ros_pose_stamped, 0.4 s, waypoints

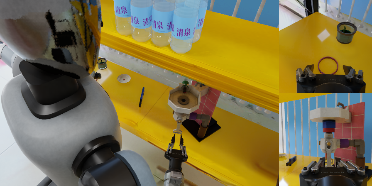R 393 -37 122, 75 66 0, 66 -75 0, 24. L 317 630 26, 35 61 -71, 87 -50 0, 76. Camera -61 -361 924, 42 56 -71, 80 -60 0
right_pose: {position: {x: 0.3934, y: -0.0375, z: 0.1215}, orientation: {x: -0.660, y: -0.250, z: -0.662, w: 0.253}}
right_gripper: {position: 0.0237}
left_pose: {position: {x: 0.3165, y: 0.6302, z: 0.0265}, orientation: {x: -0.801, y: -0.463, z: -0.329, w: 0.191}}
left_gripper: {position: 0.0765}

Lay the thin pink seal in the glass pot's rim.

right_pose: {position: {x: 0.3943, y: -0.0382, z: 0.1212}, orientation: {x: -0.661, y: -0.247, z: -0.663, w: 0.249}}
right_gripper: {position: 0.0239}
left_pose: {position: {x: 0.3209, y: 0.6394, z: 0.0125}, orientation: {x: -0.796, y: -0.467, z: -0.332, w: 0.195}}
left_gripper: {position: 0.0547}
